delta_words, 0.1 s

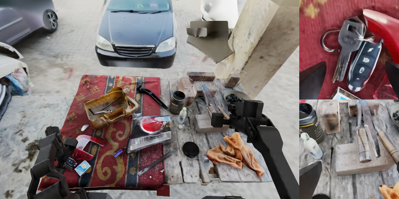R 377 585 411, 2 66 75, 100 1 -3, 86. L -402 814 273, -14 99 1, 13 1 99, 66. Camera 851, 2 75 66, 100 -3 0

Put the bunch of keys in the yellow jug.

R tipaway 0 L down 5 tipaway 0 open 1
